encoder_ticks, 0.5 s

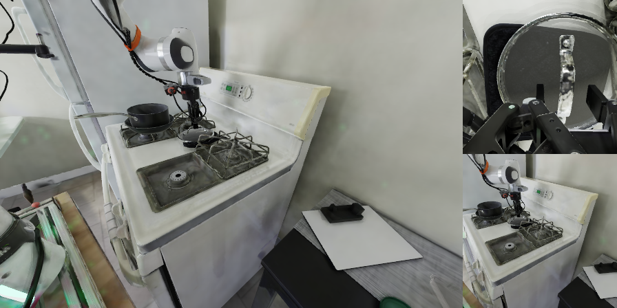R joints 9 21 6 -111 -9 130 50, 592 139 72, -2 -8 -100, 49 87 -8, 50. Camera 151 -411 353, 68 51 -53, 62 -78 5
2146,2285,2121,782,1940,3526,2617,50

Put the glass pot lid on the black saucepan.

2147,2299,2119,776,1934,3551,2626,50
